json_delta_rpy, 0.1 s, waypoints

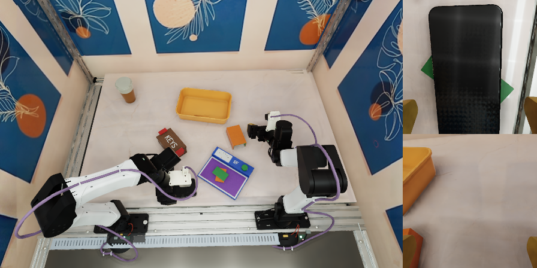R 385 -273 74, 87 19 -45, 14 -98 -15, 93. L 122 112 57, 3 -27 -96, -99 -11 0, 92. Camera -172 -12 961, 51 0 -86, -2 -100 -2

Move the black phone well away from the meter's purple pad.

{"right": {"position": {"x": 0.1, "y": 0.0, "z": 0.2}}, "left": {"position": {"x": 2.1, "y": -6.9, "z": -21.3}, "rotation": {"roll": -3.6, "pitch": -2.8, "yaw": 0.1}, "grip": 1.00}}
